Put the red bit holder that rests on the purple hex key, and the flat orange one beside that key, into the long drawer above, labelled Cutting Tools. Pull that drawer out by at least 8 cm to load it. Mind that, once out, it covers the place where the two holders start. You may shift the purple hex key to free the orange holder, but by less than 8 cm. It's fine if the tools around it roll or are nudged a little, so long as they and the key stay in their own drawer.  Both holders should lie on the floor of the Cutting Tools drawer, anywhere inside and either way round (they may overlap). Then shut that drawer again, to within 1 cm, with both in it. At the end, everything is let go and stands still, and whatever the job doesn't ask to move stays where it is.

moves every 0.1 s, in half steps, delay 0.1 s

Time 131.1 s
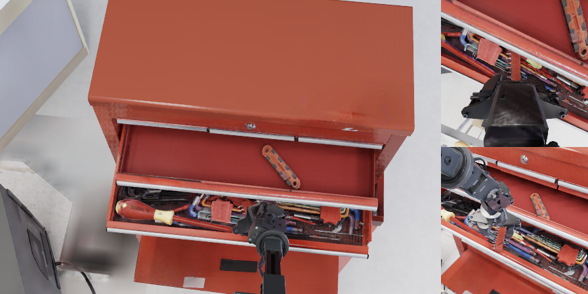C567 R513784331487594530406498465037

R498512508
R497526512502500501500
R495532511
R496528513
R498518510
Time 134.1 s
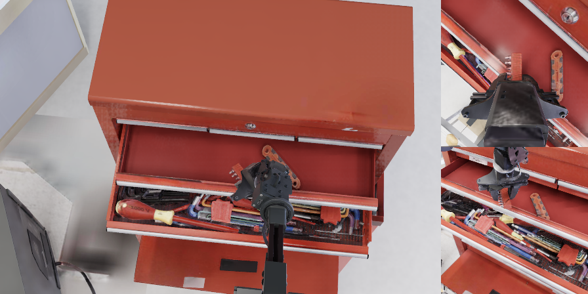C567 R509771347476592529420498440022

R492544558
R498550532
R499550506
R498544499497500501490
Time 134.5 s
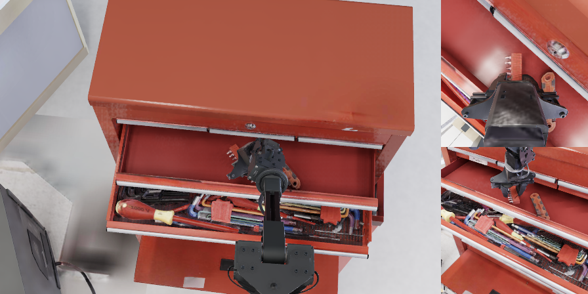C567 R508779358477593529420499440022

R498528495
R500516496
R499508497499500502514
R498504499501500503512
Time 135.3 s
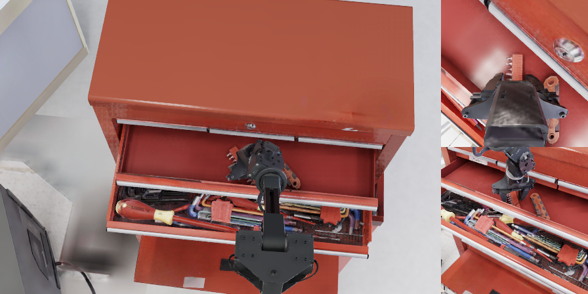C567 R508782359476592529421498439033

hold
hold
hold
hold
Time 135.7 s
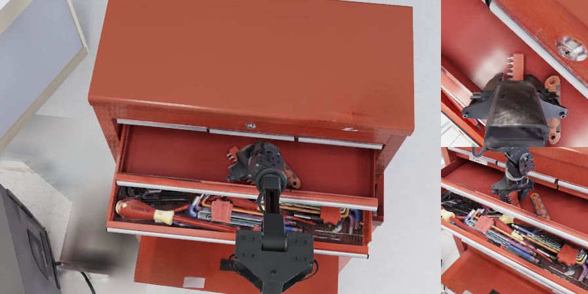C567 R508783359475592529421498439033

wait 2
R498464499
R499430497503500499500
R500432458504508497500
R502444426504514495500
R499470413511546501500
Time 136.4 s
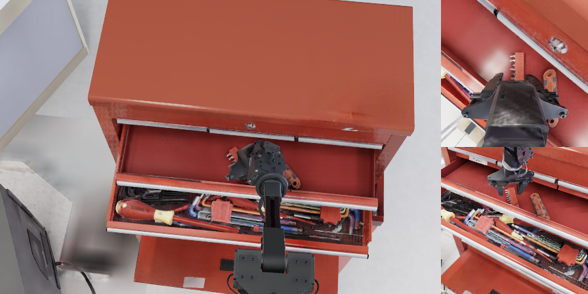C567 R508775354477592530417497444033

R498486421522578506500
R495496445519570507500
R490502464513552506500
R493514481508538502500
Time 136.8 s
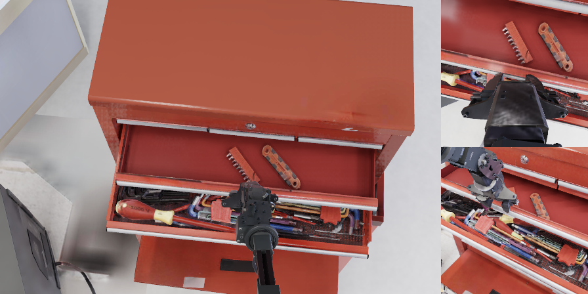C567 R509774339495589546400496497033

R493526483504526497500
R497522507504512497500
R500518529
R507514554
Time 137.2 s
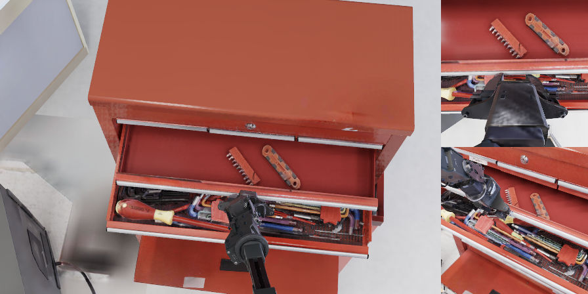C567 R509778338502587549400497509033

R511506574498502499500
R513504595
R513504599
R512504592
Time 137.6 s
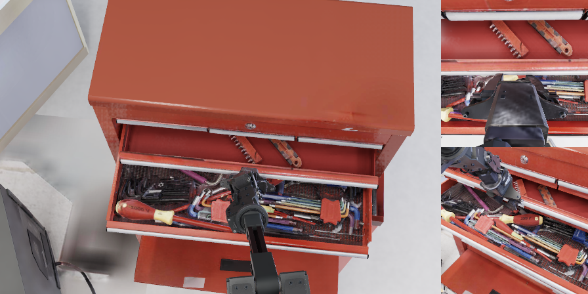C567 R510779351502587548400498508033

R510504580
R510506558
R507506541
R506504520
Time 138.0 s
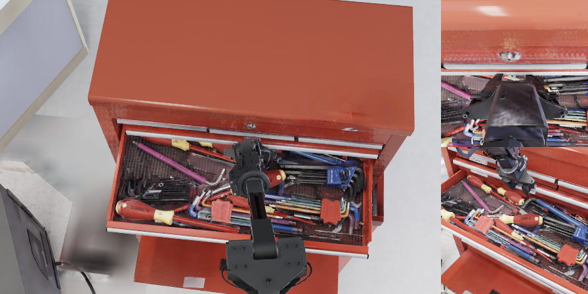C567 R511778365502587549400498508033

R504504511
R505504509
R503504508
R505504509
R505502509
R505502509
R505504509
R505504509
R505504509
R502502510
R505504509
R504502511
R505504509
R498492481501498498500
R492482452503496499500
R496456434
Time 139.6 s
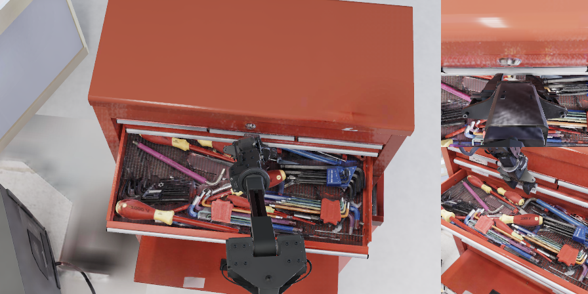C567 R512779364502588547400498508033

R503428428503500499500
R502442459
R500472487
R499494497
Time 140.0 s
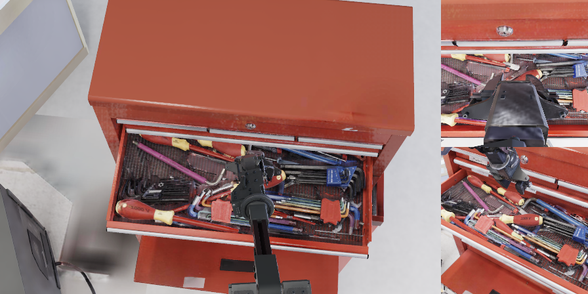C567 R512770354502587550400498508033

hold
hold
hold
hold
hold
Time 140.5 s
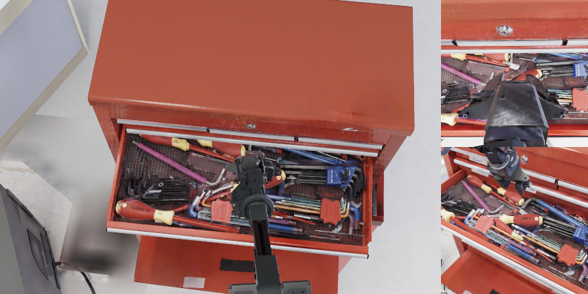C567 R512770354502587549400498508033

hold
hold
hold
hold
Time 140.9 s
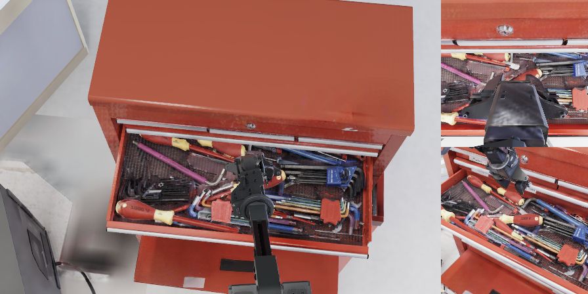C567 R512770354502587549400498508033

hold
hold
hold
hold
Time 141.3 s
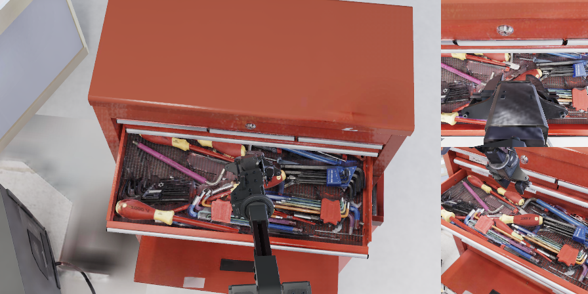C567 R512770354502587549400498508033

hold
hold
hold
hold
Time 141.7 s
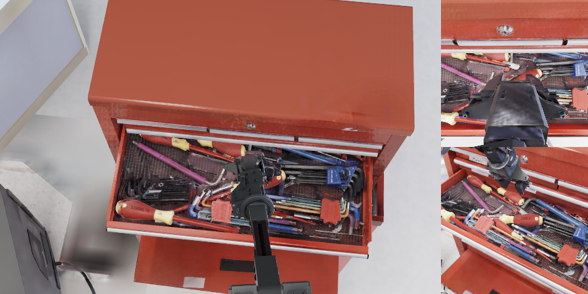C567 R512770354502587549400498508033

done
